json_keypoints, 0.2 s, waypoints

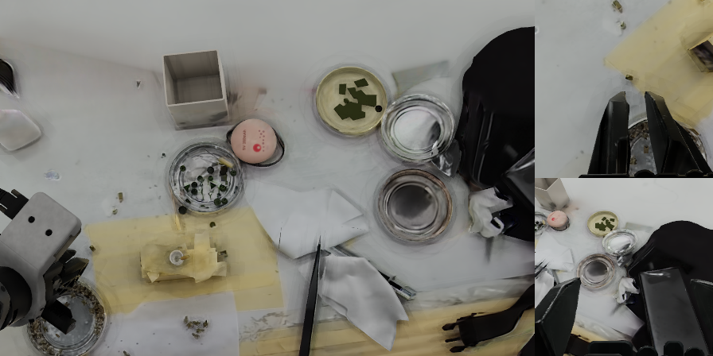R 167 -276 188, 75 33 -57, 39 -92 -3, 82. L 220 197 36, 37 -34 -87, -65 -76 1, 13. Camera 97 14 711, 26 -3 -96, -13 -99 0
{"right": {"points": [76.8, -316.0, 256.7, 146.8, -228.9, 189.6, 186.2, -322.7, 186.3]}, "left": {"points": [175.8, 237.2, 139.4, 209.8, 184.5, 35.8, 231.0, 209.1, 35.3]}}

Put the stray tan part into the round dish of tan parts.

{"left": {"points": [183.0, 229.2, 121.7, 219.2, 179.2, 17.7, 238.1, 203.7, 17.0]}}
